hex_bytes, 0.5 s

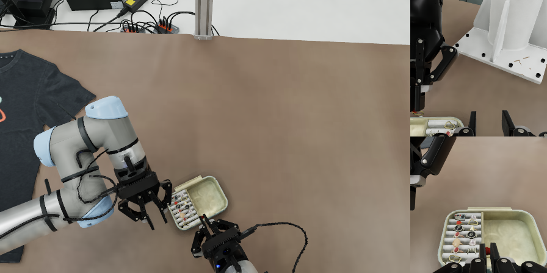R 18 764 93, -37 60 71, 89 0 46, 9. L -99 724 85, 34 65 -68, -90 -1 -45, 32. Camera 844, 2 92 40, 100 -3 0

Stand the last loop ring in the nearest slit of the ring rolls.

7EE7A8846800800800FFF8588D9750800800800A4F
